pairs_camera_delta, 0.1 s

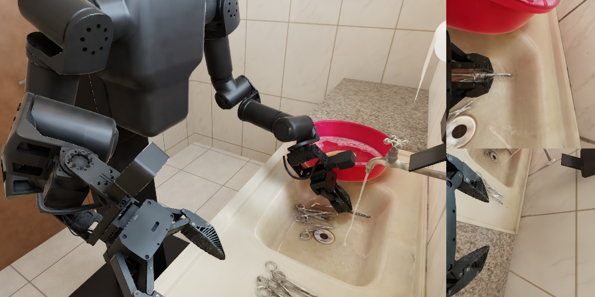R 1 201 396, 78 62 12, -27 49 -83, 95. L 407 199 947, 66 70 26, -41 63 -66, 10. Camera 675, 0 -87 -49

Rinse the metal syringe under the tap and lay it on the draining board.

L: position x=-2 y=-14 z=-12 rotation rx=-0.9 ry=+1.4 rz=-1.8 grip=-10
